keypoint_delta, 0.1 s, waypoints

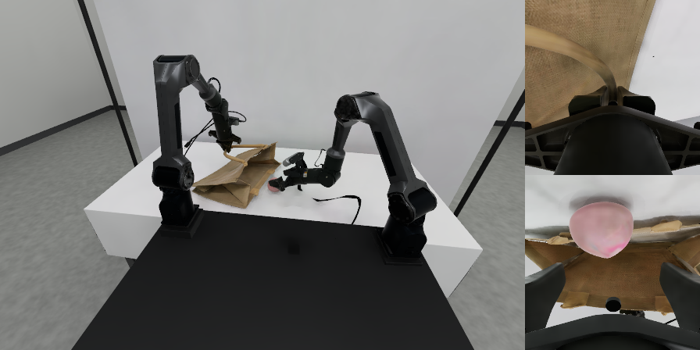R 66 503 784, -72 40 57, -63 -1 -78, 93. L -156 439 920, 3 94 33, -92 -10 37, 12. Camera 577, 0 53 85, 100 0 0

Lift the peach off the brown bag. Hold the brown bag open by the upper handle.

R507496494513509505501510498 L500500499507501499493500504
